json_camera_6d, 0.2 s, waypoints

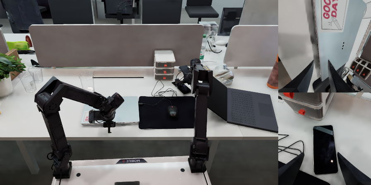R 291 -52 1505, -23 32 92, 93 -21 30, 86. L -153 148 1222, -2 37 93, -4 -93 36, 37. Camera 900, 0 -80 -60
{"right": {"position": [0.291, -0.052, 1.505], "rotation": [-0.287, -0.924, 0.251, 0.930, -0.206, 0.305], "gripper": 0.086}, "left": {"position": [-0.153, 0.148, 1.222], "rotation": [-0.999, 0.033, -0.037, -0.045, -0.930, 0.365], "gripper": 0.037}}

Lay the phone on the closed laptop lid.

{"right": {"position": [0.299, -0.065, 1.509], "rotation": [-0.295, -0.933, 0.205, 0.924, -0.223, 0.311], "gripper": 0.086}, "left": {"position": [-0.158, 0.138, 1.209], "rotation": [-0.998, 0.027, -0.053, -0.044, -0.939, 0.341], "gripper": 0.040}}
